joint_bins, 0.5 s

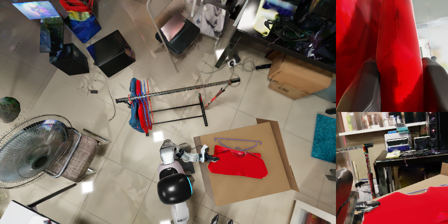R joints 17 -63 0 22 93 -18 87, 224 -274 228, 60 76 26, 80 -58 -14, 72. L joints -5 16 -50 10 -94 -35 -6, 322 22 50, 96 -26 -6, -1 -24 97, 22. Camera 18 209 1222, 4 18 -98, 97 -23 0

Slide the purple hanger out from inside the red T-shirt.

128 128 128 128 128 128 128 244 134 123 141 128 135 141 128 0
